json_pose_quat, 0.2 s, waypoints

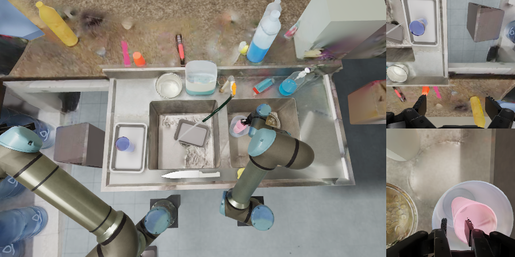R 552 -307 172, 1 7 -100, 0 100 7, 29. L 374 652 901, 50 0 -87, 1 100 0, 88. Camera 188 77 1575, 24 -1 -97, -2 -100 0
{"right": {"position": [0.552, -0.307, 0.172], "rotation": [0.003, -0.001, 0.999, 0.035], "gripper": 0.029}, "left": {"position": [0.374, 0.652, 0.901], "rotation": [0.258, 0.003, 0.966, 0.000], "gripper": 0.088}}

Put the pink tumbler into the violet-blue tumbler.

{"right": {"position": [0.553, -0.306, 0.154], "gripper": 0.027}}
